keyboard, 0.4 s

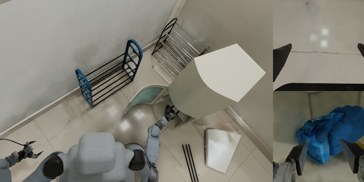R 628 1416 440, 72 -2 70, 70 -1 -72, 53. L -468 1632 124, 55 67 50, 67 0 -74, 100. Camera 1804, 18 91 37, 98 -19 0

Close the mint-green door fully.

R> a78 f45 s69 k7 q16 j5
